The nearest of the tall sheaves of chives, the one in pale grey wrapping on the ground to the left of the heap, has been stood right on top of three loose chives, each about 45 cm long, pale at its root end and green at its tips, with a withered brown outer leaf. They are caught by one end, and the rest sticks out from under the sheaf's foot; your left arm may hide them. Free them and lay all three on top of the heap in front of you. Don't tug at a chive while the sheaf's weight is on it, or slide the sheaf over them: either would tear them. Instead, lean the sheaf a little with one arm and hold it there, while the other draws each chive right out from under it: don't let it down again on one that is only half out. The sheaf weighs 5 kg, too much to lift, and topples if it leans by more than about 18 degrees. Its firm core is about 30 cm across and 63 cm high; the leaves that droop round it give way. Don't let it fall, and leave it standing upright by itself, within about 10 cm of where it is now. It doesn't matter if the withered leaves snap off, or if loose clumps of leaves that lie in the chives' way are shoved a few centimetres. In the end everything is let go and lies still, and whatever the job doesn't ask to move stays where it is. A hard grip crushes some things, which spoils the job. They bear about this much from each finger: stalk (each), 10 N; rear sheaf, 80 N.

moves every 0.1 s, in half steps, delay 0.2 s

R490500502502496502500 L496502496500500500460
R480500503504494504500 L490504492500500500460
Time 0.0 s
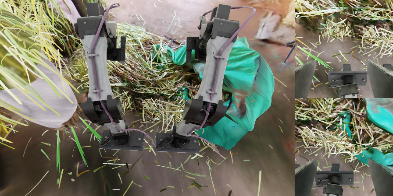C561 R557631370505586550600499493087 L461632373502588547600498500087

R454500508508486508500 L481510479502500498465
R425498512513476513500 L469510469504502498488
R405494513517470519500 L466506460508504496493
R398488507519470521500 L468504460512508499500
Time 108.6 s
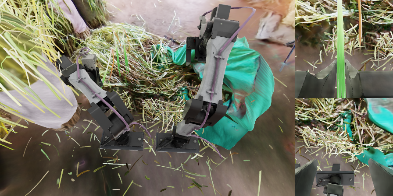C561 R556631370504586550600500493087 L439667369522574563597479491013

L500510590494496496500
L499514594494494498500
L497518594494492500500
L497518568494492498500
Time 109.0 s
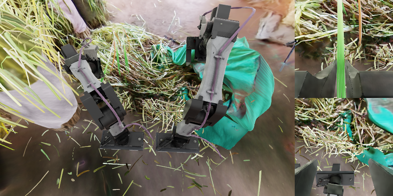C561 R556631370504586550600500493087 L440666383523573564597479489013

L495524568494492500500
L492526578494492502500
L493530594496492504500
L497532568494492502500
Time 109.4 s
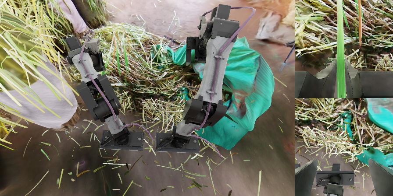C561 R556631370504586550600500493087 L440666396521574565598480491013

L495536566494490502500
L492536576496490504500
L492542594496488506500
L495542566494490504500
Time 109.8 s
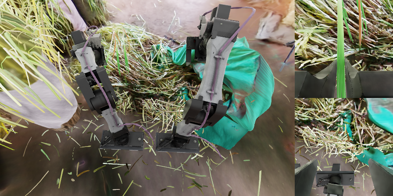C561 R556631370504586550600500493087 L439668406518574565598482494013

L493548564494488504500
L489548572496488506500
L488554590496486508500
L490568586494486510500
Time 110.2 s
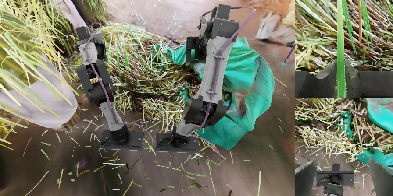C561 R556631370504586550600500493087 L439672416513574565599484498013

L488576584494484510500
L486576581495482512500
L487560557496486508500
L487562555496484508500
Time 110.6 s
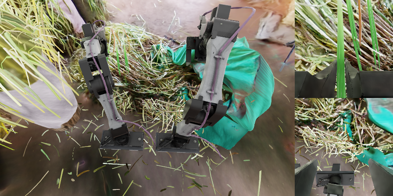C561 R556631370504586550600500493087 L437679429506575566599489503013

L485566563496484510500
L486576575497482512500
L491588570494484510500
L491584558494486508500
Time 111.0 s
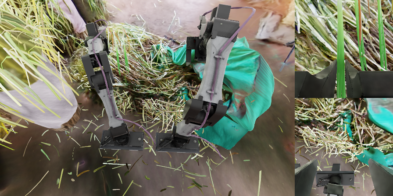C561 R556631370504586550600500493087 L435684439499574567599494509013

L490572550496488508500
L490560542498490506500
L494554536498492506500
L499554530498494504500
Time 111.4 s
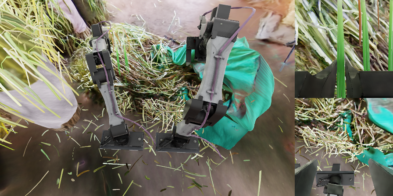C561 R556631370504586550600500493087 L434693447493575565599497514013

L501554526496496504500
L503554522496496502500
L503552520496496502500
L503550516496496502500
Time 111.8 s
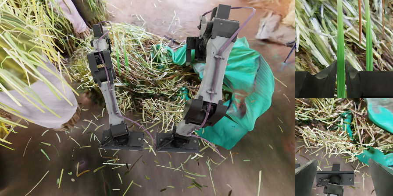C561 R556631370504586550600500493087 L432695451491575566599498516013

L503550516
L503550518
L505548516
L505544512
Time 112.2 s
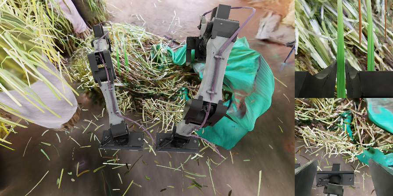C561 R556631370504586550600500493087 L432697452490575566599498516013

L506542510
L506540510
L506540508
L506542508
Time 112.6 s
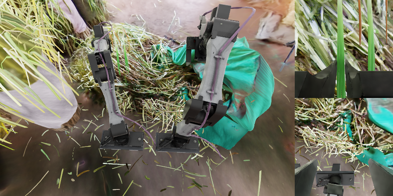C561 R556631370504586550600500493087 L432698453490575566599499517013

L506538504494498500500
L504524502
L500504502
hold
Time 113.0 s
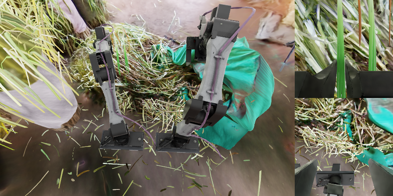C561 R556631370504586550600500493087 L433703454490576564599499517013

hold
hold
hold
hold
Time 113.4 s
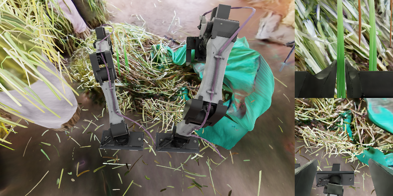C561 R556631370504586550600500493087 L433703454489576564598499518013

L500500500500502500518
L500500498500502500518
L500502498500502500513
hold
hold
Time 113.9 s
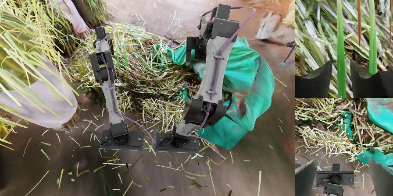C561 R556631370504586550600500493087 L433703454489576564598499518031

hold
L500492494
L500484490
L503462476
L504440462
L507410438
L507378430506500502500
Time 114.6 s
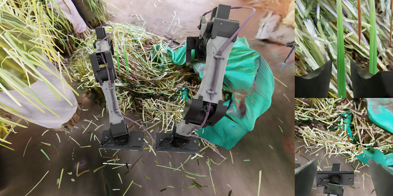C561 R556631370504586550600500493087 L433703452489577563598499518031

L506366418508500502540
L506372410508500502540
L509390400506502502539
L507404396504502502516
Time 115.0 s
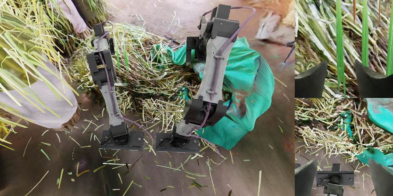C561 R556631370504586550600500493087 L436689442489577563598499518059

L503418404502502500510
L500426414
L499444436
L500460448
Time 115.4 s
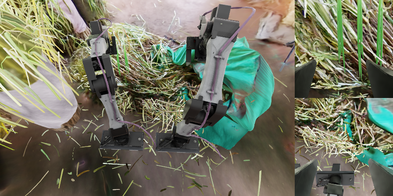C561 R556631370504586550600500493087 L438673426489576564598499518086

L500478466
L497488474
L495490478
L495490478
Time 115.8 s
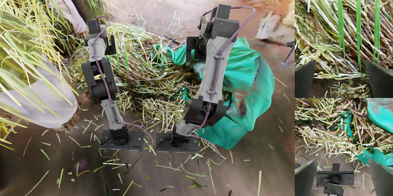C561 R556631370504586550600500493087 L438670423489576564598499517086

L495490478
L495490480
L497488486
L498490492
L502496496
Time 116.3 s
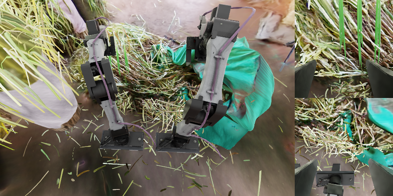C561 R556631370504586550600500493087 L438669420489576564598499517086

hold
L500504498
hold
hold
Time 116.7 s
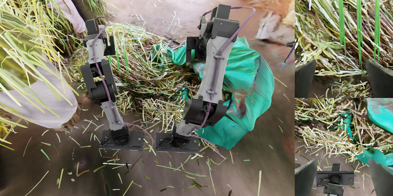C561 R556631370504586550600500493087 L438668420490575565599499517086

hold
hold
hold
hold
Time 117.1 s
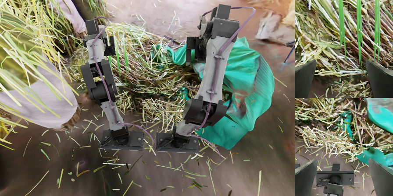C561 R556631370504586550600500493087 L438668420490576565599499517086

hold
hold
hold
hold
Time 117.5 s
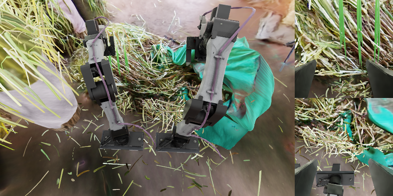C561 R556631370504586550600500493087 L438668420490576565599499517086

hold
hold
hold
hold
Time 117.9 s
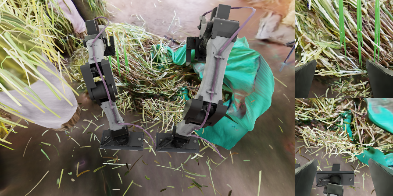C561 R556631370504586550600500493087 L438668420490576565599499517086

done
